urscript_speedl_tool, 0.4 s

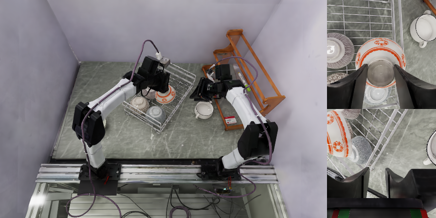R 193 759 535, -52 73 44, 81 58 -1, 29. L 32 734 578, 55 63 55, 80 -20 -57, 46. Camera 957, 4 86 52, 100 -4 0

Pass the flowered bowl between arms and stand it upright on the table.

speedl(in_tool([-0.005, -0.092, -0.051, 0.46, 0.03, 0.15]), a=5) # right
rq_move(139) # right
speedl(in_tool([-0.014, 0.006, -0.036, -0.20, 0.12, -0.40]), a=5) # left
rq_move(255) # left
